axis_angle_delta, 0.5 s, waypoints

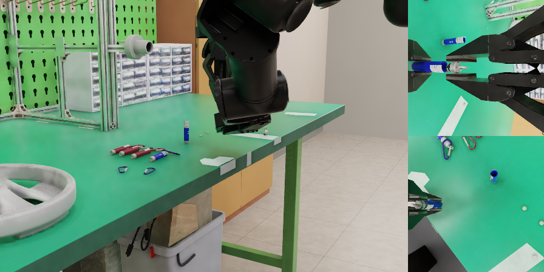R 410 66 134, -3 3 -100, -63 -78 -1, 12. L 407 70 63, 72 -59 -37, -63 -77 0, 13. Camera -173 1087 297, 51 -83 -22, -85 -53 0

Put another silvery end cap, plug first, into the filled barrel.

right position: -0.1 0.1 -0.5; rotation: 0.11 -0.99 0.01 0.6; gripper: 0.0
left rotation: -0.15 -0.98 0.12 0.1; gripper: 0.0
